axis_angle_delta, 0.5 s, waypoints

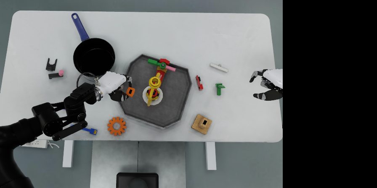R 421 -393 150, -12 69 -71, 98 18 0, 42, tips -53 106 197, -55 183 186, -64 128 153, -84 130 144, -104 131 134. L 423 46 62, -21 -71 -68, 96 -27 -1, 32, tips 39 124 192, 44 183 195, 56 131 159, 76 135 150, 96 137 141. Camera 181 -6 993, 24 0 -97, 2 -100 0

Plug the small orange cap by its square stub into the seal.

right position: 0.0 0.0 0.0; gripper: 4.6; thumb: 0.0 0.0 0.0; index: 0.0 -0.1 0.0
left position: 0.8 -6.5 1.4; rotation: 0.00 -0.37 -0.93 1.4; gripper: 0.0; index: 0.0 0.0 0.0
